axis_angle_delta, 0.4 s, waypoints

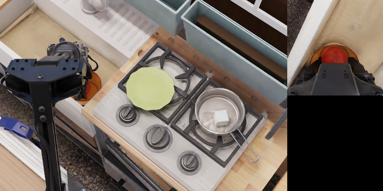R 255 210 -64, 0 0 -100, 86 51 0, 48. Camera 10 -164 848, 31 25 -92, 63 -78 0

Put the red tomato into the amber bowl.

position: -0.1 -0.6 9.4; rotation: -0.06 0.14 -0.99 3.4; gripper: 1.7
